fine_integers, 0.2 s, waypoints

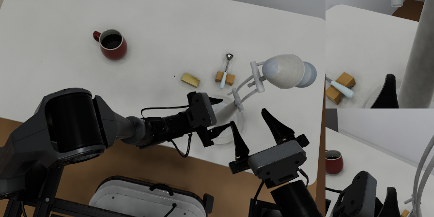R 197 -161 350, 83 49 -25, 53 -84 14, 59. L 249 -139 167, 45 -82 -37, -88 -48 -1, 63. Camera 69 -13 852, 23 5 -97, 20 -98 0
19654,-16140,34978,-21845,-7636,-17560,5885,24860,-13880,16684,18952,-11395,13021,6294

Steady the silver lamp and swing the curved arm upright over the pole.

20015,-17170,35260,-22014,-6187,-17401,5978,23534,-10742,18405,18929,-11134,13192,6442
